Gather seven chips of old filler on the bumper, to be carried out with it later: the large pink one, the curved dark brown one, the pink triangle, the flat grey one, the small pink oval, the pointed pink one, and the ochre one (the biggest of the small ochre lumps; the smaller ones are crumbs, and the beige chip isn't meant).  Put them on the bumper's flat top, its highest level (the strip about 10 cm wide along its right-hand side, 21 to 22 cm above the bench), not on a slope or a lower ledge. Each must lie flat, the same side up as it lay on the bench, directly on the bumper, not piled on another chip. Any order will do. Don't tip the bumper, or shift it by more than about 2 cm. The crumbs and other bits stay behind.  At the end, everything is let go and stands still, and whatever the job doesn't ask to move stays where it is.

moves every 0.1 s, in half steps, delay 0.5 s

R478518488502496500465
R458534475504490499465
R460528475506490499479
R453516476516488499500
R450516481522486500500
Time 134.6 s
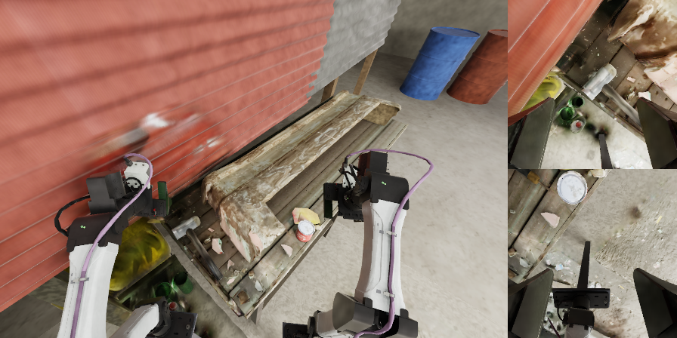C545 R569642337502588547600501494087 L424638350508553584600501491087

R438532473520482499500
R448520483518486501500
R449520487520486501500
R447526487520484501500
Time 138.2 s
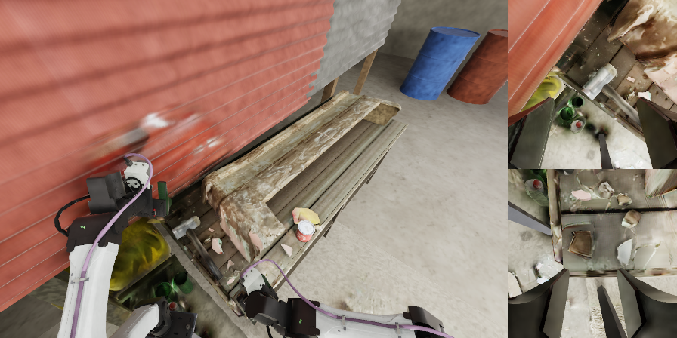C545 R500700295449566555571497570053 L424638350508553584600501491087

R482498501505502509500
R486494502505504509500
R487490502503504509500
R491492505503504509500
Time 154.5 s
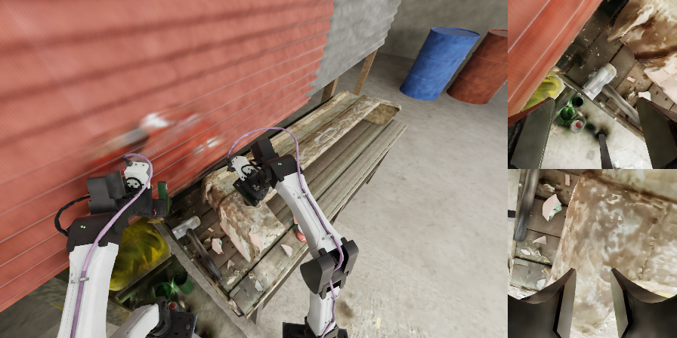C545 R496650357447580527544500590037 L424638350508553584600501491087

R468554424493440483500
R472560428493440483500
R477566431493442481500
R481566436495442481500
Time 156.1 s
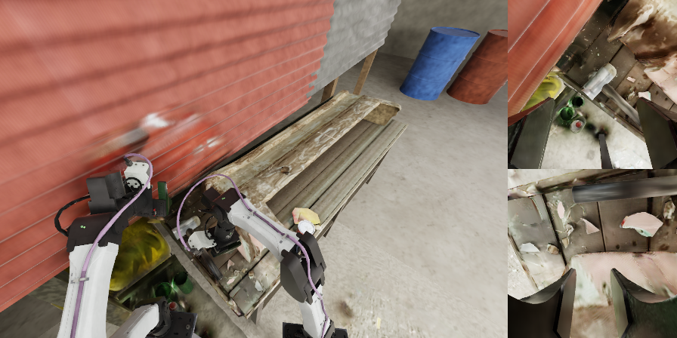C545 R478682327475594478438502579037 L424638350508553584600501491087

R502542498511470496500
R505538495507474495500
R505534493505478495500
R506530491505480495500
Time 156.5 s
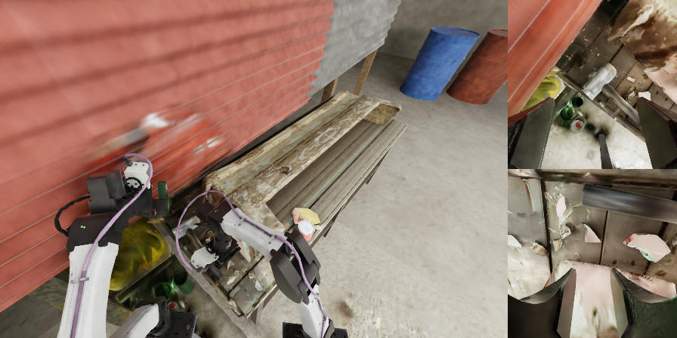C545 R478694325485596478420502560037 L424638350508553584600501491087

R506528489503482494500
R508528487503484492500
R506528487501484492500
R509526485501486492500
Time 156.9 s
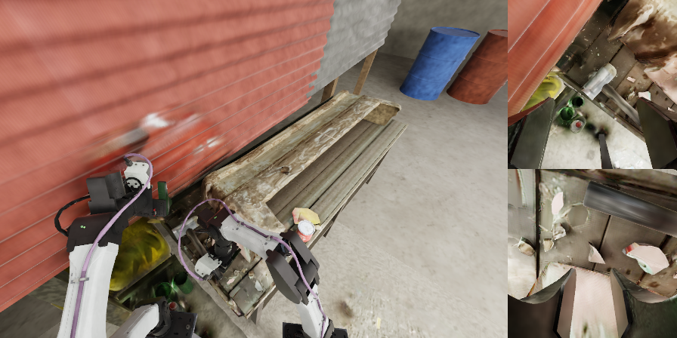C545 R478700326488597481413499550037 L424638350508553584600501491087

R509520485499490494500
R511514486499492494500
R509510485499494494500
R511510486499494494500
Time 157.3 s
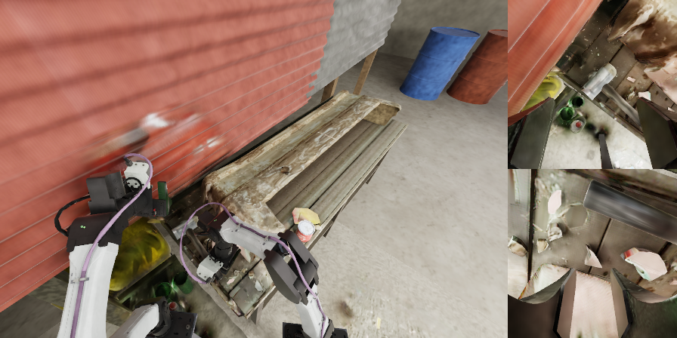C545 R478703327490598483410498544037 L424638350508553584600501491087

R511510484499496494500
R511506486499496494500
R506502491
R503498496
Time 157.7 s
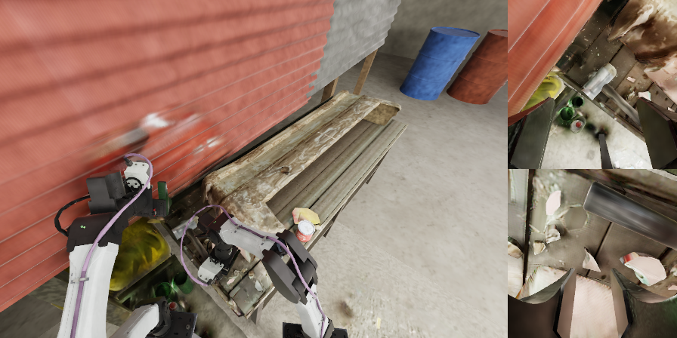C545 R478705327490598483409498541037 L424638350508553584600501491087

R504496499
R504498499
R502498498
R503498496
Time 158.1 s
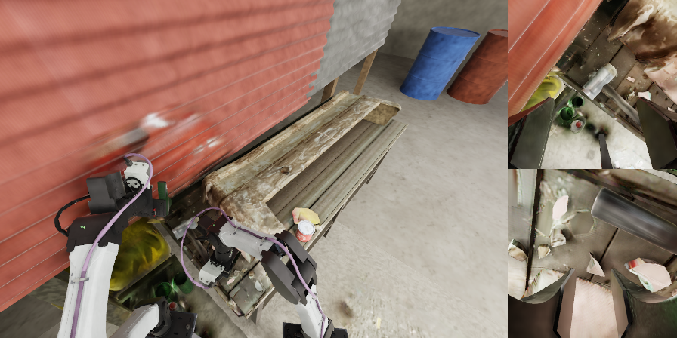C545 R479707325493598483408500539037 L424638350508553584600501491087

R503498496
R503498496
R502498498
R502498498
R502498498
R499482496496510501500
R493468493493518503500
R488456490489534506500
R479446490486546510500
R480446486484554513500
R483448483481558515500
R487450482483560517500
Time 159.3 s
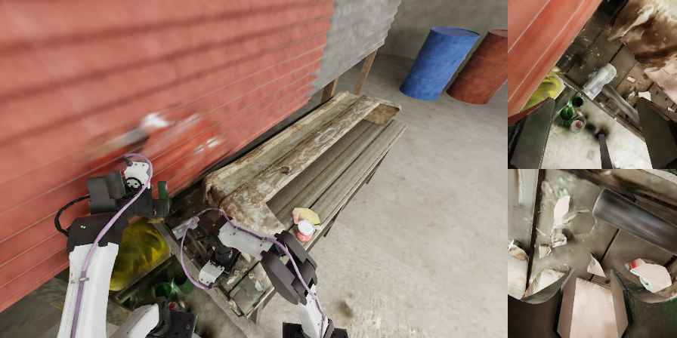C545 R479706325494598483408501540037 L424638350508553584600501491087

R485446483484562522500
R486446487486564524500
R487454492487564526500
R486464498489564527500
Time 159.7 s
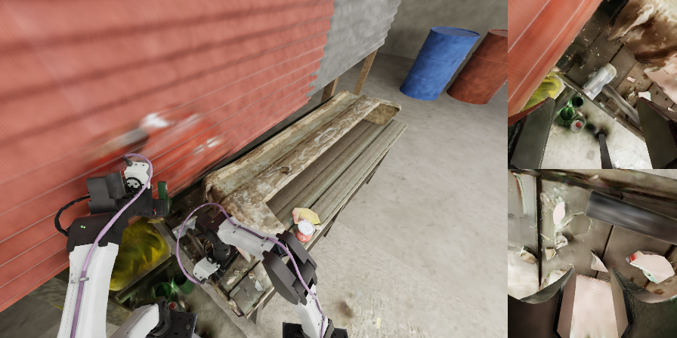C545 R478703324490597480416503554037 L424638350508553584600501491087

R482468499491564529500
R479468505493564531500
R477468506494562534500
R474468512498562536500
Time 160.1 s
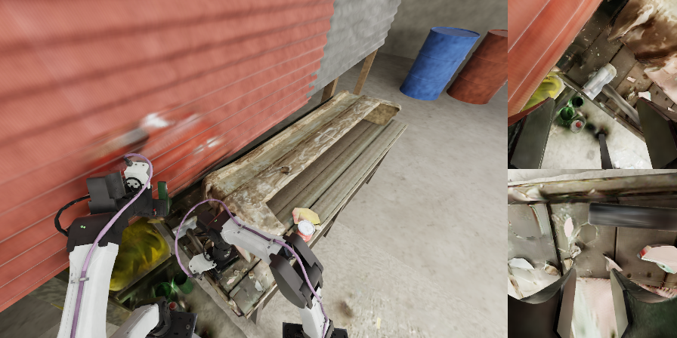C545 R478698320481595477432504574037 L424638350508553584600501491087

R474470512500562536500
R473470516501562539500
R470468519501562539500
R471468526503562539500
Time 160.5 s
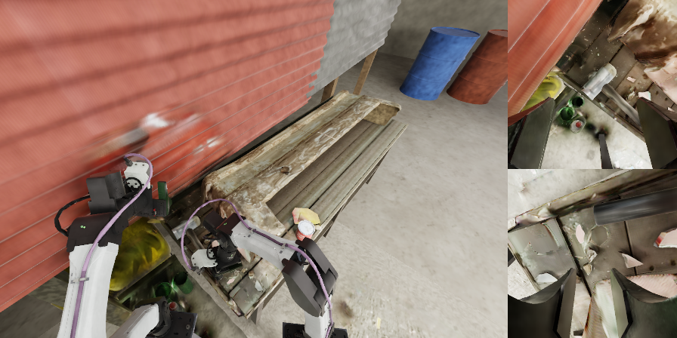C545 R480697316470593480455505589037 L424638350508553584600501491087

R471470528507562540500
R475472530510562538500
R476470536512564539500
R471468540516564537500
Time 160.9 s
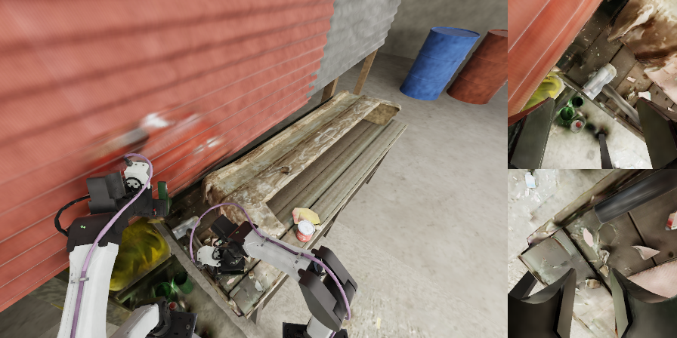C545 R482697313459590488479504598037 L424638350508553584600501491087

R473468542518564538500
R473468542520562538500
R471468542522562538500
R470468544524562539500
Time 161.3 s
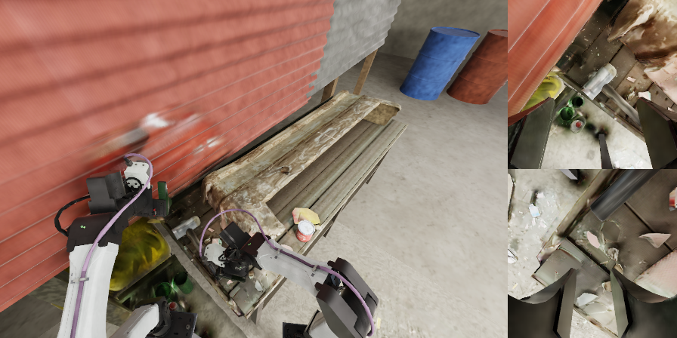C545 R484698311450586499506504600037 L424638350508553584600501491087

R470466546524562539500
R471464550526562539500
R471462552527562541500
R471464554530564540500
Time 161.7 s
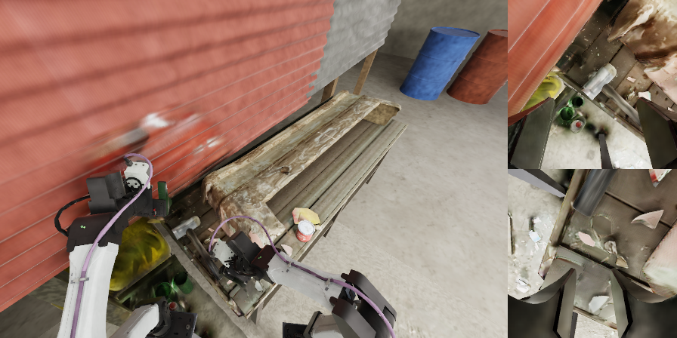C545 R486700311446583517532501595037 L424638350508553584600501491087

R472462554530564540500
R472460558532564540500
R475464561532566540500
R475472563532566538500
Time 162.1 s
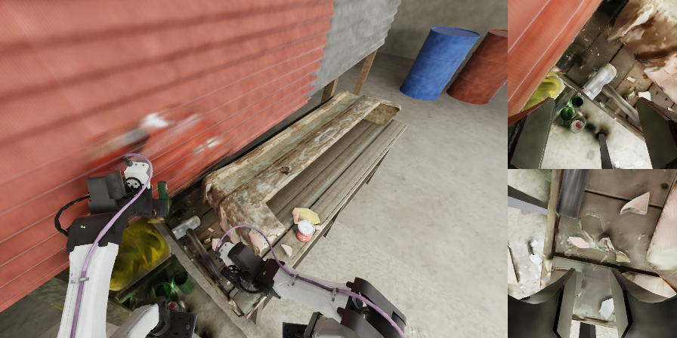C545 R488703312449578536555498584037 L424638350508553584600501491087

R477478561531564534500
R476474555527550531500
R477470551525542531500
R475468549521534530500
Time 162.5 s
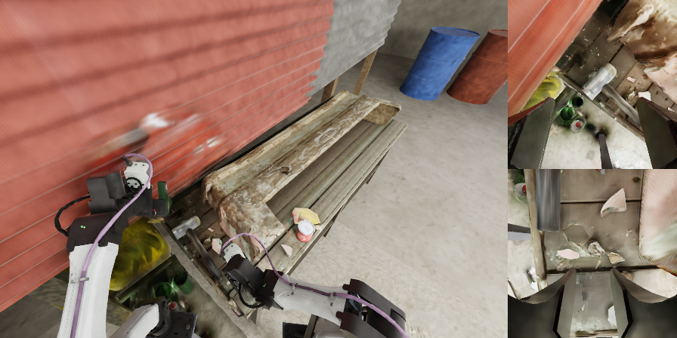C545 R488705315455570555574494567037 L424638350508553584600501491087

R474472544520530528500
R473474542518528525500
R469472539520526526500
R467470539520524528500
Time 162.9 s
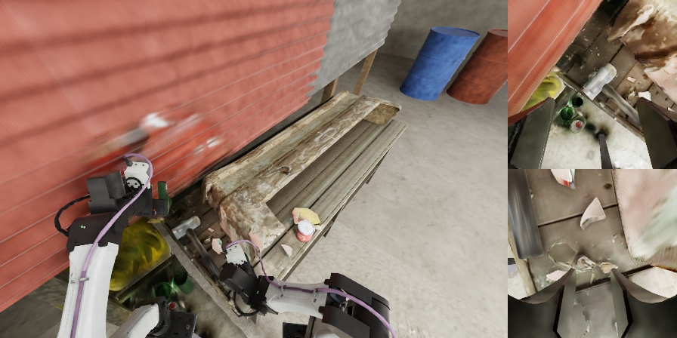C545 R488707319468563571587491548037 L424638350508553584600501491087

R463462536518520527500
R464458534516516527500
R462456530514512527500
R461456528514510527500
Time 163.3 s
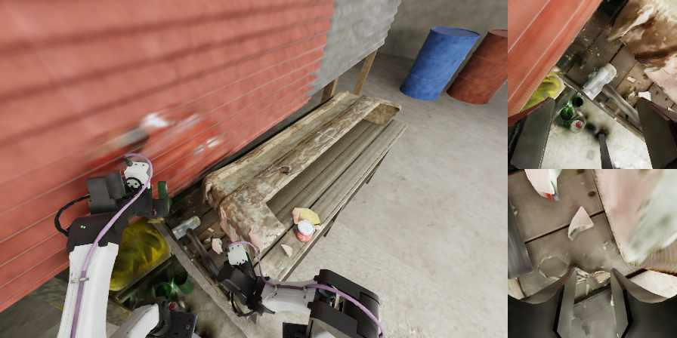C545 R489709322475559577592489538037 L424638350508553584600501491087

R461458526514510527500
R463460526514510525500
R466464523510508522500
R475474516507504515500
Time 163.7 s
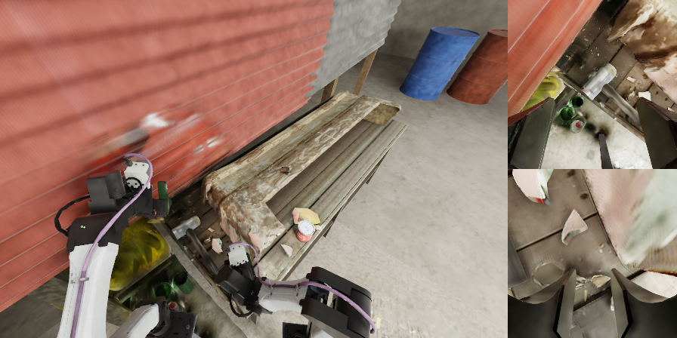C545 R489710323479557580594489533037 L424638350508553584600501491087

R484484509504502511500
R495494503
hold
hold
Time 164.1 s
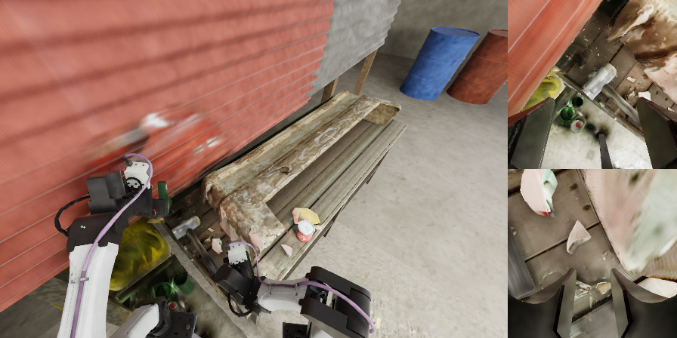C545 R487707325478553582595493530037 L424638350508553584600501491087

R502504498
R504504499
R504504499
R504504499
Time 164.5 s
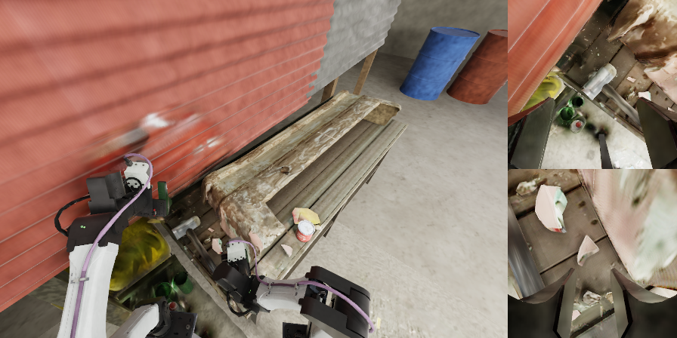C545 R484704327477549584596498528037 L424638350508553584600501491087

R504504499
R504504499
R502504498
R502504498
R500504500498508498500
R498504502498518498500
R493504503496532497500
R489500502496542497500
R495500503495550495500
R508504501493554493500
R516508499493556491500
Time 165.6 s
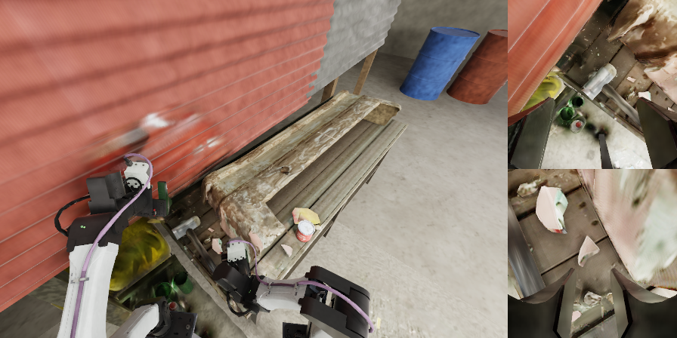C545 R484705327478549584596499526037 L424638350508553584600501491087

R525510494494556489500
R528510491494556487500
R532508489494556487500
R539504488494540485500
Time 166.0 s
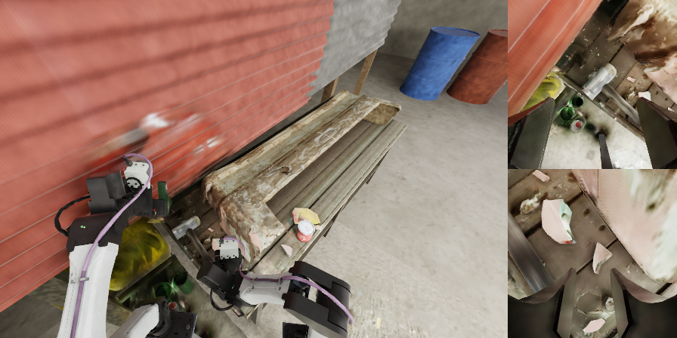C545 R478704329491550586600502509037 L424638350508553584600501491087

R545500485497524481500
R549498484499512480500
R537496488501506482500
R526496492501504484500
